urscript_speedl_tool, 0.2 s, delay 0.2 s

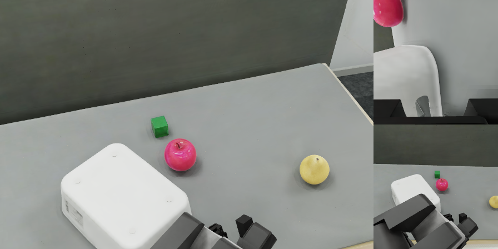R -32 936 503, -57 49 66, 27 87 -42, 27. Camera 961, 0 73 69, 100 0 0

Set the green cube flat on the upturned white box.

speedl(in_tool([0.032, -0.022, -0.053, -0.02, 0.03, -0.10]), a=5)
rq_move(162)
